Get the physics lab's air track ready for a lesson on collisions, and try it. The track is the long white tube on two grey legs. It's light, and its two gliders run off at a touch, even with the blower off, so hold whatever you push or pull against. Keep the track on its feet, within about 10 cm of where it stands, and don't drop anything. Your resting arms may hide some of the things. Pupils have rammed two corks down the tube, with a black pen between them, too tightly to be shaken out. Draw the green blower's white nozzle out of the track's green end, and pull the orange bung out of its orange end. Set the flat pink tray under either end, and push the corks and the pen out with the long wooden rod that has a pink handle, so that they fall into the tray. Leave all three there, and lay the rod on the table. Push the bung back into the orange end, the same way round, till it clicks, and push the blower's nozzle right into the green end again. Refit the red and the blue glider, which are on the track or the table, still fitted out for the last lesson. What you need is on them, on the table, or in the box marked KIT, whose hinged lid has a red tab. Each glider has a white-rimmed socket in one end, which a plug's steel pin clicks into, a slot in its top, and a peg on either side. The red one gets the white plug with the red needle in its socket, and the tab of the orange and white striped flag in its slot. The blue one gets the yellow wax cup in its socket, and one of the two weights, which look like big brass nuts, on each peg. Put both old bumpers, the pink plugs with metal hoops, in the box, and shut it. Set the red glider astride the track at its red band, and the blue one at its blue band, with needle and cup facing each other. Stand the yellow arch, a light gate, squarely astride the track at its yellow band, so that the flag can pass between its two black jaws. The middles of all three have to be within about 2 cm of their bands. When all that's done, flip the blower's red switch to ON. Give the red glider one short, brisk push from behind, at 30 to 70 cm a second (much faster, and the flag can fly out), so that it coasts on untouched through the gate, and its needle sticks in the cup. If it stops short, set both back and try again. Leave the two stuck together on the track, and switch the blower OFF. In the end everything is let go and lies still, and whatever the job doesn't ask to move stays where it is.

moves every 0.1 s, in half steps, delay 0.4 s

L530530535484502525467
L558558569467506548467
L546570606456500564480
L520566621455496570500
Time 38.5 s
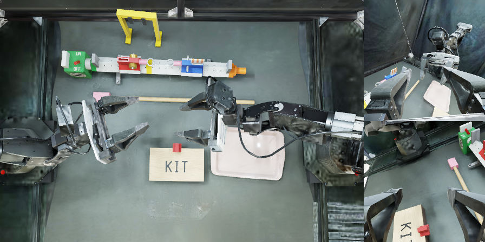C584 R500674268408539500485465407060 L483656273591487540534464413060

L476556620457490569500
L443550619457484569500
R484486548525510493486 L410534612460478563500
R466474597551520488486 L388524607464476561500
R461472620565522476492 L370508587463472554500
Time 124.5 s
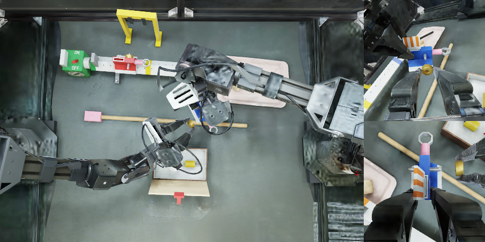C584 R517695282517595473588498548014 L511698270577532555545533417021

hold
L510494503498498501490
L516492505496496505490
L519490511496496505490
L516496511496496505490
L509500508
L504500505
hold
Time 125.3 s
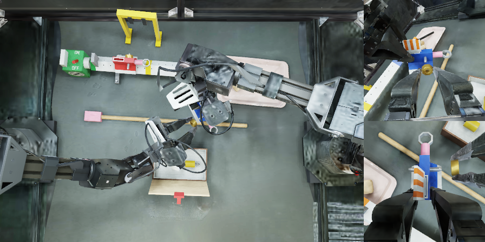C584 R517695282517595473588498548014 L513697271576534556545534418021

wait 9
L503500500
L507500502500502497490
L506500505
L506502505499504498490
L508502507
L509502505
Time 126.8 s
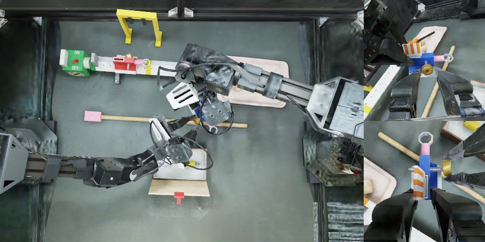C584 R517695282517595473588498548014 L515696272575536556546534418021

L509506505
L512504506
L512504506
L512500506
L508502504
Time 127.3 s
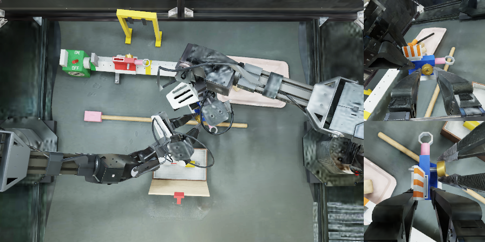C584 R517695282517595473588499548014 L516696274576535555544533417021

L506500501
hold
hold
hold
hold
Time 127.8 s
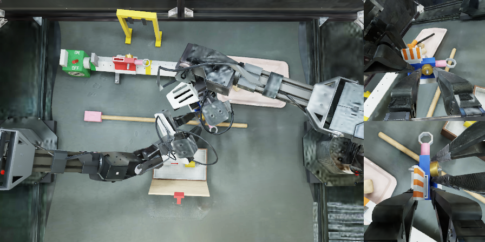C584 R517695282517595473588498548014 L518697275576536555545533417021

L503498498
L500500497500500500514
L500498500500500500513
L500500500500500500511
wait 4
L498488497
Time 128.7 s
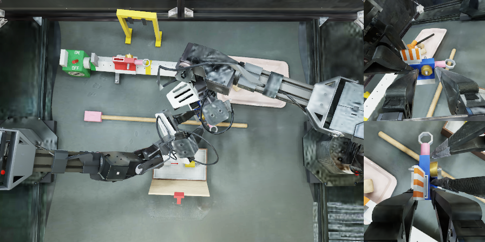C584 R517695282517595473588499548014 L518697275576536555545533417032

L497478490
L494468482
L492458476
L463454475495494494500
L433458476491486492500
R500482513493540498490 L400472514480464487500
R497462525486580495490 L380490554471444485500
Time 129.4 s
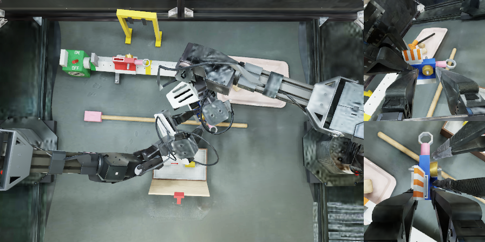C584 R517695282516595472588499548014 L518695274575536555545534417032

R496460544482602499490 L369498583463428481500
R498462557481608502490 L367502592460422478500
R500474556481610505490 L365506596456416476500
R502482549480608507490 L365506594455410474500
R505488549483610511490 L372508586452408474500
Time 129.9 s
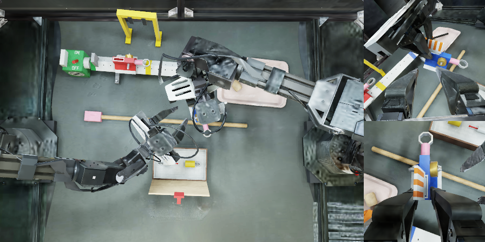C584 R516692282510593464598497520014 L501688278563538568567518428032

R507490552485610514490 L380506577451406472500
R510496555488610514490 L395502563450406468500
R511502560491610517490 L402502553449406466500
R518512562492610519490 L413502541446408466500
R523520566495612519490 L423502534446410466500
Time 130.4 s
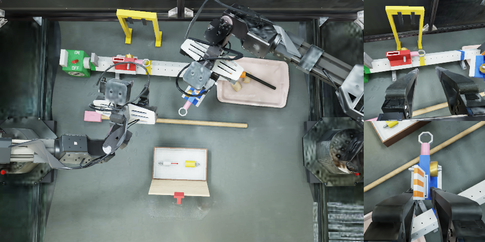C584 R515687293477588459584497446014 L476688296525553581597487479032

R523536550498580514490 L444502525445412464500
R519548538502548509490 L460500520445412461500
R515562519500522503490 L495502516441416460500
R510564510500512500490 L524504515439418456500
R509552508499506498490 L544518511448434462500
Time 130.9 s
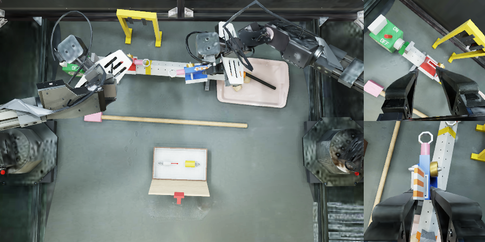C584 R517688305441581493508498400014 L454688309486583554573472562032

R508536504 L553534507458450469500
R508524504 L541526501475474481500
R507522502 L522514499488490491500
R510522503 L509506498496496495500
R507514502 L506504498
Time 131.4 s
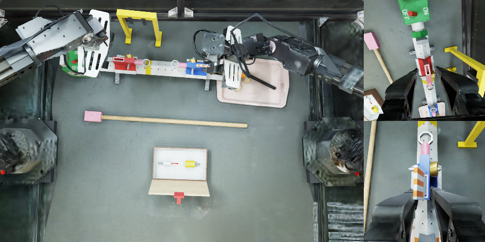C584 R518696308438578503494499400014 L454689314495600508515493599032

R505508504 L504504499
R504506505 L503504500
R502502503 L500504500
L500504500
hold
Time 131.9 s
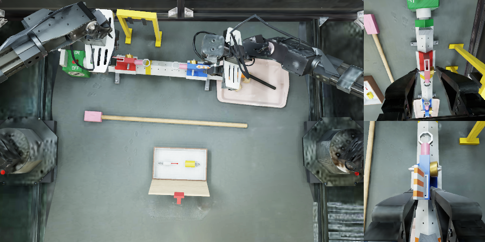C584 R519698308439579503493499400014 L458691314500600500507500600032

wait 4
L502520499498502501500
L504540499
L502550499
L502550496
L498534497
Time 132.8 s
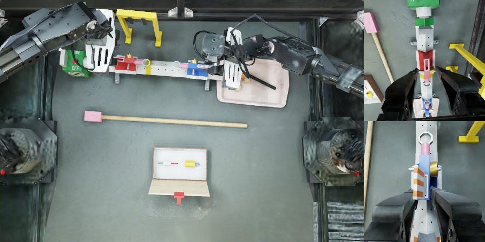C584 R519698309439579503493498400014 L458692314501600500506500600032

L499516496
L499506496
L499502496
L496502495501502502467
L496504495501502502467
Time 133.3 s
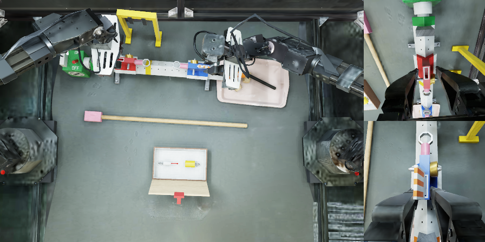C584 R519698309439579503493498400014 L459700315501600500506500600032

L498502497500502503481
L500500497500502500486
L499500498500502500486
L499500498500500500486
hold
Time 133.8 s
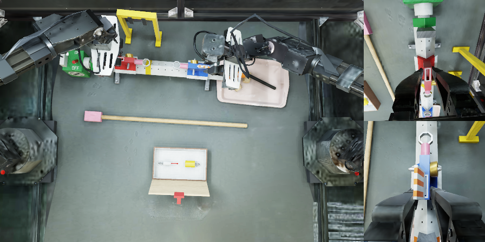C584 R519698309439579503493498400014 L459700314500600500506500600014

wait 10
L503464500
L503428500
L512430503502538499490
L524450505502576496490
L529472505504598495490
L532486503502604496490
L534492504503604498490
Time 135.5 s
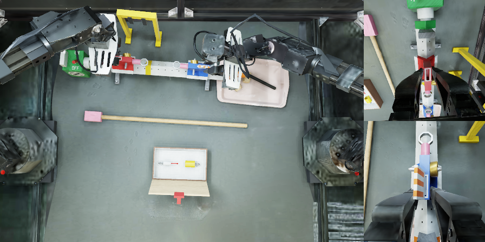C584 R519698309439579503493498400014 L458696314498600498510502599014

L535494506503604498490
L535494506503606498490
L533492507500606497490
L532494506502604499490
L534492504502604496490
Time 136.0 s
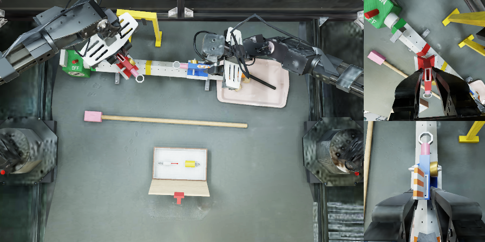C584 R519698309439579503493498400014 L463692313499600499577501563014

L535492503502604496490
L536492505502604496490
L536492505502604496490
L536490505502604496490
L535492503502604496490
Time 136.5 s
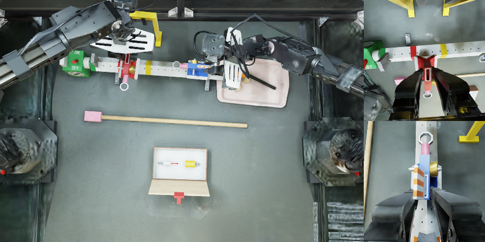C584 R519698309439579503493498400014 L467692313499600499598501483014

L537492502502606496490
L535490503502606496490
L534490502502604496490
L528504504502572496490
L521518504502538496490
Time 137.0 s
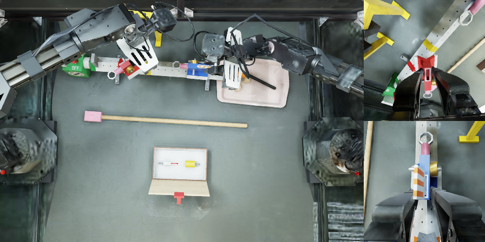C584 R519698309439579503493498400014 L473692312499600498551499414014

L516534505504514495490
L511544504502504496490
L507532502
L508512501
L508498501
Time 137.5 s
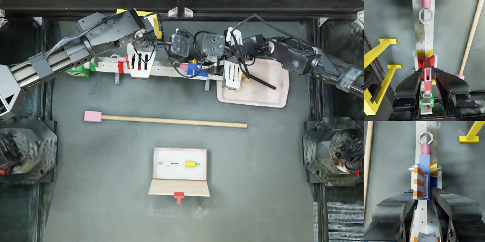C584 R519698309439579503493498400014 L477695312499600499495499400014

L507498502
L508498501
L507496502
L506498501500502497518
L504498502500502497518
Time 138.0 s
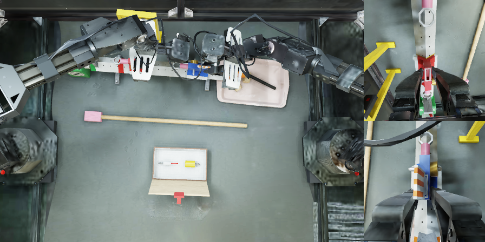C584 R519698309439579503493498400014 L477700313499600499494499400014

L504498502500500497515
hold
hold
hold
hold
hold
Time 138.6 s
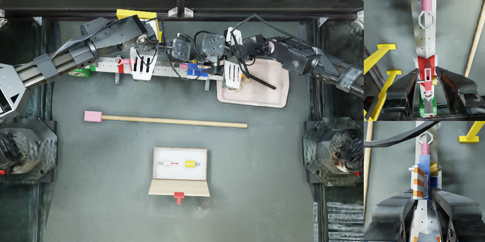C584 R519698309439579503493498400014 L478700313501600499493499400031

L501496502
L500496500
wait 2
L496462501
L493426500
L454426500522498493500
L418448498542496485500
L474470482561504468500
L546482467570512456500
L611492457555520457500
L637496458537524466500
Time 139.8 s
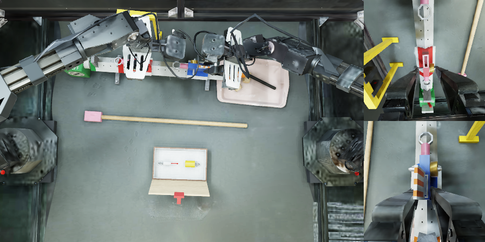C584 R519698309439579503493498400014 L473691313503600506494506400031

L624510478521518479500
L612520492515512486500
L584536514508506491500
L558554526505504496500
L531540521
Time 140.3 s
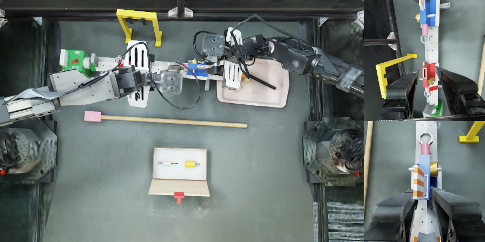C584 R519698309439579503493498400014 L487687306532585541495545411031

L515522516
L505506514
L504504512
L503504510
L501504512
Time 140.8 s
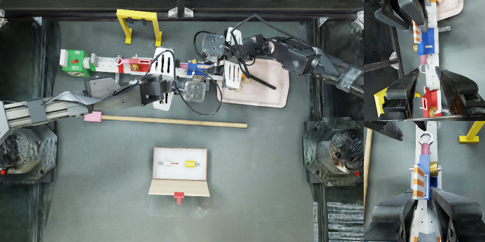C584 R519698309439579503493498400014 L501694307538582544492550414031

L500502507
L500502507
hold
hold
hold
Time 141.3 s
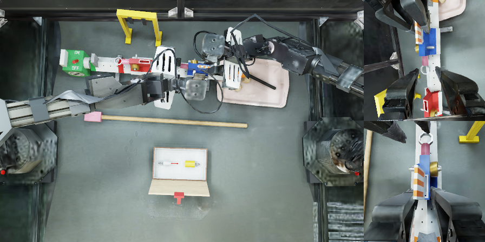C584 R519698309439579503493498400014 L501694308538581544493550414031

hold
L510512507503500500500
L518522517508502501500
L519528518507502502500
L516528518
L510516510
L502506506
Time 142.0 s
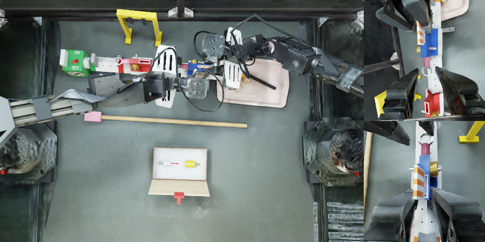C584 R519698309439579503493498400014 L502696309538581545494551414031

hold
hold
hold
L502500499499500498469
L500500500502500499469
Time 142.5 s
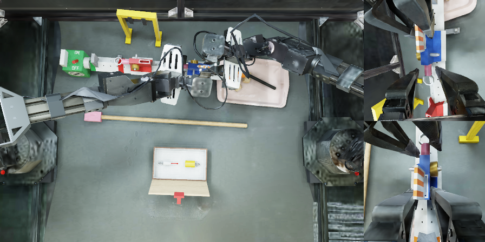C584 R519698309439579503493498400014 L505700312537580547492553416031

L499500498500500500482
L499500498500502500487
L499502498500502500487
L499500498500502500487
L495502496
L490502497
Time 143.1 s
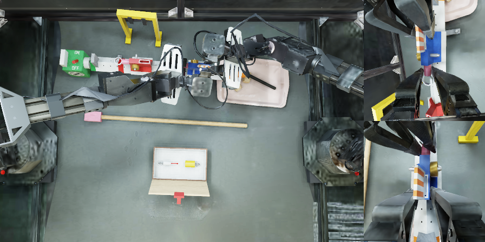C584 R519698309439579503493499400014 L505700312538580547493553416013

L483502498
L479500499
L474502500
L474500502
L467500503
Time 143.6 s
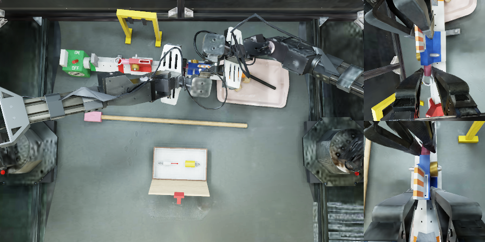C584 R519698309439579503493499400014 L505700312539580547492553416013

L461500505
L472498504
L487496503
L494494502
L496494501
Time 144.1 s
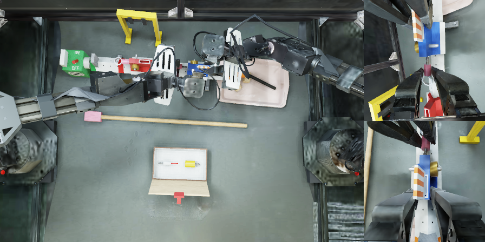C584 R519698308439579503493498400014 L500700312538580546492553415013

L496496501
L497494502
L497496502
hold
hold
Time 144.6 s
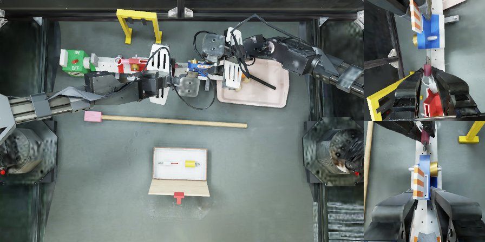C584 R519698309439579503493499400014 L498700312538580546492553415013

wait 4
L501484479491486495490
L504468456483472491490
L516478412467446483490
L531494373456428476490
L533512349455420477490
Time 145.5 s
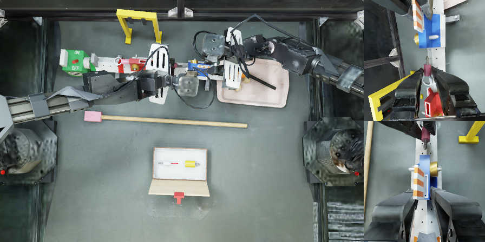C584 R519698309439579503493499400014 L497700312538580546494552415013

L529524344455420481490
L520532346460418488490
L515530349464418492490
L508530350469418496490
L504526348473418498490
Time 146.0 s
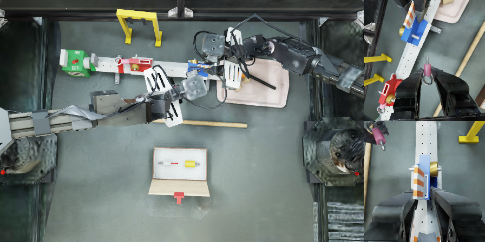C584 R519698309439579503493499400014 L499698291528588539546523414013

L498528353478418501490
L493530356482418503490
L493546399491450505490
L498562441498480504490
L502548476
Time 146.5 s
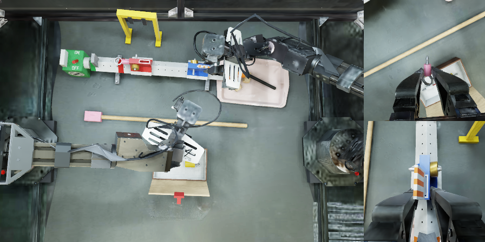C584 R519698309439579503493499400014 L501703259512595528592499462013

L497530492
L492518493
L494514495
L495514496
L494514495502502506490
